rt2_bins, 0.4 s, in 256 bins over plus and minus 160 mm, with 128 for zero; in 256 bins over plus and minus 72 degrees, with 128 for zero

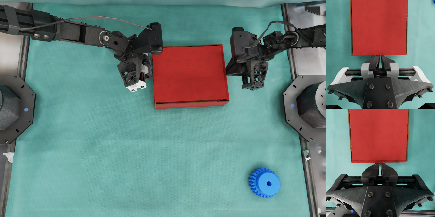R 108 -203 54, -2 47 -88, 100 3 0, 0. L 101 32 49, -12 -52 -84, -98 -6 17, 0. Camera -140 10 680, 21 -2 -98, -1 -100 2

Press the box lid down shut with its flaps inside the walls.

0 129 117 142 128 128 127 201 126 152 154 128 129 128 162
